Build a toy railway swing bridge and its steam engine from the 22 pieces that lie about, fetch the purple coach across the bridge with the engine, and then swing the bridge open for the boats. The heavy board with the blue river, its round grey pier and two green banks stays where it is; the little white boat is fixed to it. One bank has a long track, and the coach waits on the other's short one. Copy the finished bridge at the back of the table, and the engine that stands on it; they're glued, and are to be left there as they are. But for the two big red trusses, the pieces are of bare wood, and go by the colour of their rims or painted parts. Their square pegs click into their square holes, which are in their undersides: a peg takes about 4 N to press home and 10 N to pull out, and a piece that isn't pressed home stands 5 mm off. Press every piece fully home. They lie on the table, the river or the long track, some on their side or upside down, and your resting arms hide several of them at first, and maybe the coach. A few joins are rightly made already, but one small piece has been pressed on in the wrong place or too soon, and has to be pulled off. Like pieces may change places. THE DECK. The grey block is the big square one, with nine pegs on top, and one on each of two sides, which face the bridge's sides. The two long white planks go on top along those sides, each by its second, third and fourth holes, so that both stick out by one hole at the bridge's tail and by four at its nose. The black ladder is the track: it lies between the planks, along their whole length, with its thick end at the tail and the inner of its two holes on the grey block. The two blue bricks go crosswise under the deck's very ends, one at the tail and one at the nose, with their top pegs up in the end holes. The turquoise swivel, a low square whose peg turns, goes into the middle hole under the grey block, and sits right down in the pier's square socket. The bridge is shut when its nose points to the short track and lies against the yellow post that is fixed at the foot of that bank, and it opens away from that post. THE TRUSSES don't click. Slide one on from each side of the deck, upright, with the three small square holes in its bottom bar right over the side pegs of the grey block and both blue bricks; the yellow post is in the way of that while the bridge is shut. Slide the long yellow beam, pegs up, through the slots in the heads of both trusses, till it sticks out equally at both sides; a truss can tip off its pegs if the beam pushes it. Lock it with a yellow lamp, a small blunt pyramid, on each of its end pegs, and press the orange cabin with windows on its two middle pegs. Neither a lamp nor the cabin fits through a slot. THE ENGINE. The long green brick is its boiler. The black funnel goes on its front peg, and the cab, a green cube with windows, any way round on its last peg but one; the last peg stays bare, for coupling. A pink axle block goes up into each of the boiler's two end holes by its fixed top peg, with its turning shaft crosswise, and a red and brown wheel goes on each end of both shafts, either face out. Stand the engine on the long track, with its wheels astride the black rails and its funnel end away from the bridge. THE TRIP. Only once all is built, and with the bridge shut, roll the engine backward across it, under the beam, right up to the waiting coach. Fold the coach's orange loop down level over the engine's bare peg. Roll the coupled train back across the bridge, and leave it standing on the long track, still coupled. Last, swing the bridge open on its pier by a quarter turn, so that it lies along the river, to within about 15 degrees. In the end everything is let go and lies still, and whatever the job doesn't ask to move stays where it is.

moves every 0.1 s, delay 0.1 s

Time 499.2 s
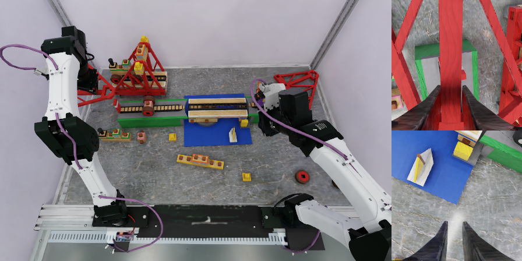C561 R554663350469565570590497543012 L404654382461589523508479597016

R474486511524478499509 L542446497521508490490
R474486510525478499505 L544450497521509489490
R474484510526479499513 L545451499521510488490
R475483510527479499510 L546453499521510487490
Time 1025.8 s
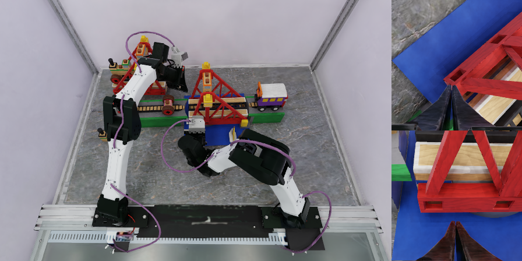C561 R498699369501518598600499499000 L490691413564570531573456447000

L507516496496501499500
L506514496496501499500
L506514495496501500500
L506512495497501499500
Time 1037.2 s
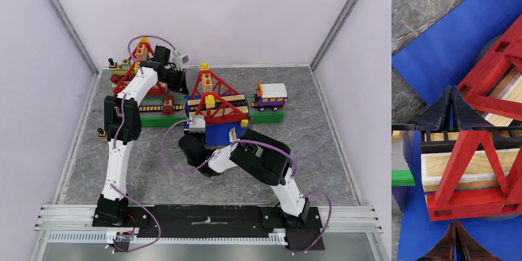C561 R498697369500517599600501500000 L490694412564571530574455449000

R499504511 L500504500
R496504509 L500504500
R495503508 L500503500
R495503509 L500504500
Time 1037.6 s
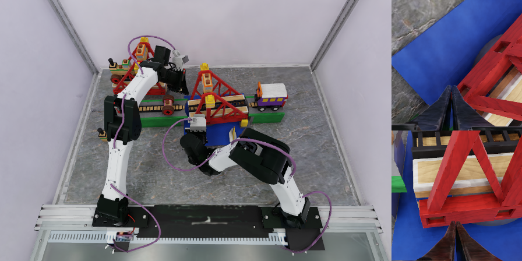C561 R499697371502516599600500498000 L490694412564571530574455449000

R495504509 L500503500
R495504509 L500502500
R495504508
R495504508
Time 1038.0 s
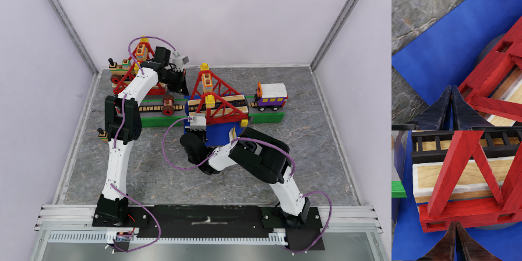C561 R499697372502515599600501498000 L490695412564571530574455450000

R495504507
R495504507
R495504506
R494504506
R495504505
R497503503
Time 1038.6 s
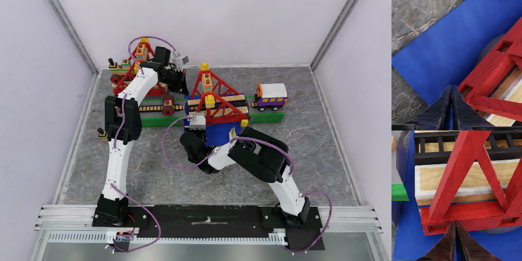C561 R498698373501516599600501499000 L490695412564571530574455450000

R499501502
hold
hold
hold
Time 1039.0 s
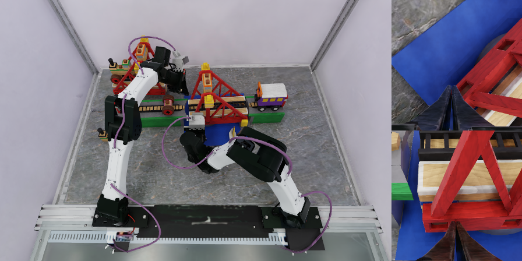C561 R498698373500516599600500500000 L490695412564571530574455450000

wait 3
R501499501
R501499502
R501499502
R501499503
R501499503
R501499503
R502499503
R502499502
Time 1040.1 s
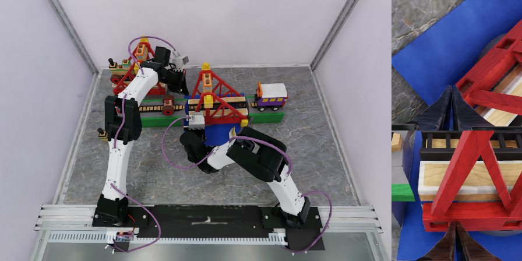C561 R497698373499516599600501501000 L490695412564571530574455450000

R502499502
R502499502
R502499502
R502499502
R502499501
R502499501
R502499501
R502499501
R502499501
R502499501
R502499501
R502499501
R502500500
R502500500
R502500500
R502499499
R502499499
R502500498
R502500498
R502500494
R502499491
R502500491
R503500489
R503500486
R503500483
R502500480
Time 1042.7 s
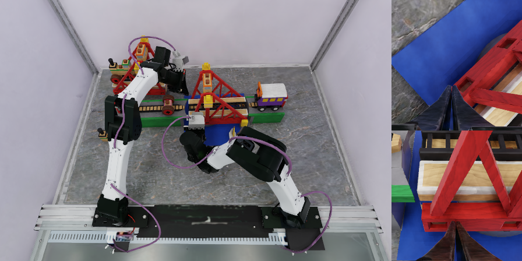C561 R498698374500515599600500499000 L490695412564571530574455450000

R499500480
R495499482
R493498484500496501500
R492497484500496501500
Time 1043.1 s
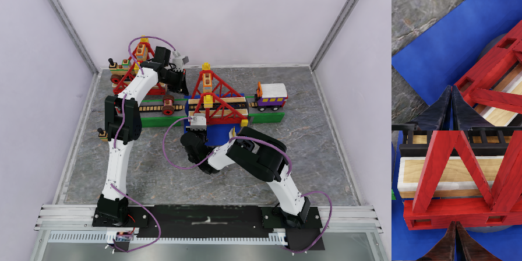C561 R501699373505515599600499495000 L490695412564571530574455450000

R491497484500495501500
R491498484500495501500
R491497485500495501500
R491495490500496502500
